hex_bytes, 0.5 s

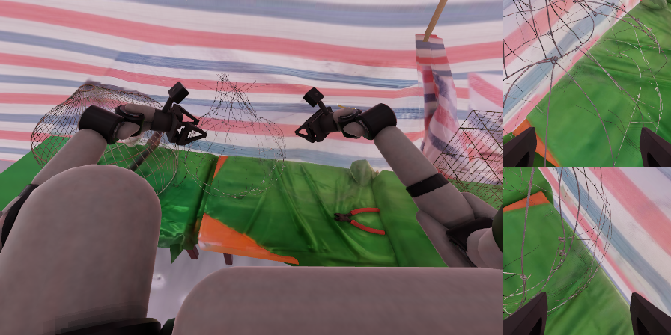R 173 395 565, -53 60 60, 67 -13 73, 53. L -155 356 507, 74 51 44, 48 5 -87, 66. Base. Camera 735, 0 72 69, 100 -1 0

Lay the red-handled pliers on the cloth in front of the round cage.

6DE98E5538866E36A068793BA6780170977582A432800800800
